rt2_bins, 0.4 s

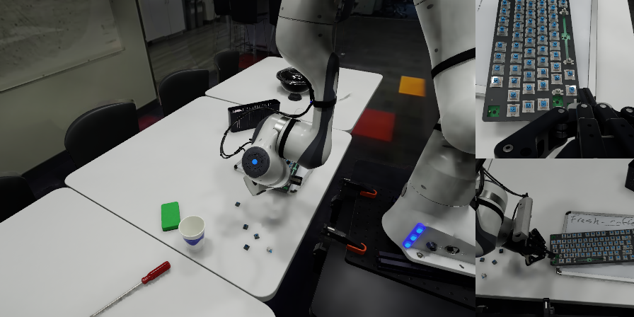R 362 -105 78, -1 -72 -69, -100 -4 5, 2. Camera 154 567 689, 41 -68 -60, -87 -50 -2

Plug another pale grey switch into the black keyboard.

0 128 127 124 127 129 129 255
